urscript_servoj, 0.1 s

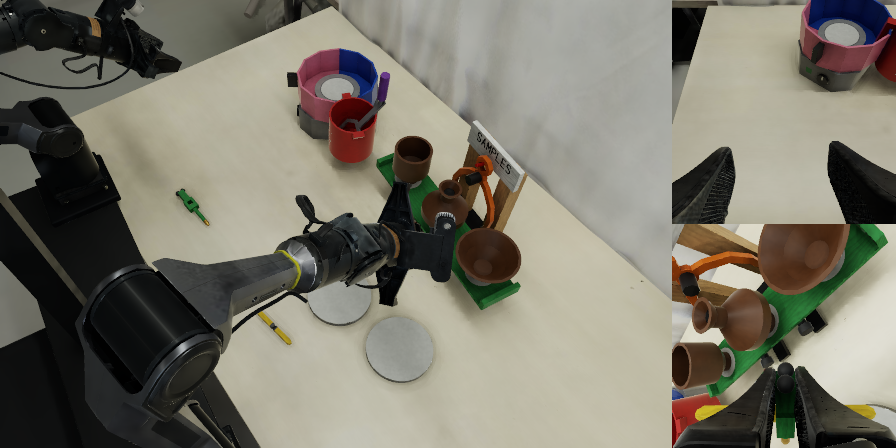R joints 16 86 -47 15 12 48, 379 -196 177, 64 22 -74, -50 -61 -61, 11. L joints 9 36 -22 -5 31 6, 215 326 221, 75 10 -65, 12 -99 0, 59. Camera 48 -518 870, 30 48 -82, 85 -52 1
servoj([0.2809, 1.5075, -0.8182, 0.2663, 0.2167, 0.8349]) # right
rq_move(226) # right
servoj([0.1652, 0.6257, -0.3861, -0.0797, 0.5376, 0.1041]) # left
rq_move(104) # left

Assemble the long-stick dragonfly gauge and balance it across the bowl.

servoj([0.2944, 1.5193, -0.7755, 0.0967, 0.0451, 0.8127]) # right
rq_move(255) # right
servoj([0.1598, 0.6164, -0.3679, -0.0859, 0.5386, 0.1080]) # left
rq_move(101) # left
